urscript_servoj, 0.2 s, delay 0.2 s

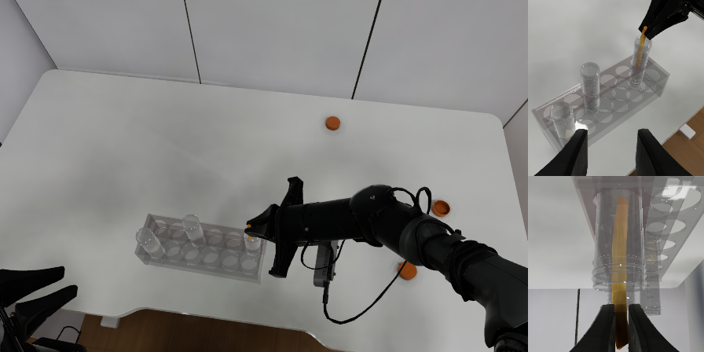R joints 28 97 -49 75 40 65, 255 -2 147, 7 77 -64, -100 8 -2, 7. L joints -37 7 -28 -1 57 1, 100 218 273, 64 -57 -51, -65 -76 2, 25. Camera 19 -49 749, 49 6 -87, 13 -99 0
servoj([0.4849, 1.6904, -0.8601, 1.3026, 0.6978, 1.1332]) # right
rq_move(236) # right
servoj([-0.6541, 0.1235, -0.4956, -0.0156, 0.9937, 0.0249]) # left
rq_move(190) # left

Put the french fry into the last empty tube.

servoj([0.4831, 1.6977, -0.8549, 1.3016, 0.6906, 1.1302]) # right
rq_move(247) # right
rq_move(188) # left
